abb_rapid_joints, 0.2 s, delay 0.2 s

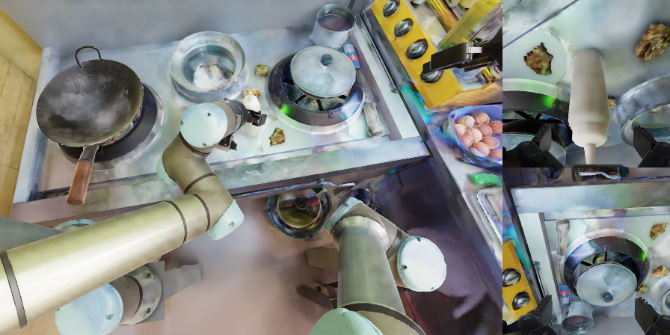R joints 45 -127 111 -95 -70 -41, 374 -427 416, 47 1 -88, 0 100 2, 88. L joints 28 -83 125 -169 -68 -27, 475 -21 197, 60 -30 -74, 45 89 0, 88. Camera 74 12 774, 35 -5 -94, -13 -99 0
T_ROB_R: MoveAbsJ [44.5,-127.1,111.4,-95.2,-69.9,-40.6], vmax, fine, tool0;
T_ROB_R: g_MoveTo 87.6;
T_ROB_L: MoveAbsJ [27.9,-83.5,125.0,-168.6,-67.6,-26.6], vmax, fine, tool0;
T_ROB_L: g_MoveTo 87.6;

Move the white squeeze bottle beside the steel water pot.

T_ROB_L: MoveAbsJ [29.2,-79.2,123.7,-172.0,-68.5,-25.5], vmax, fine, tool0;
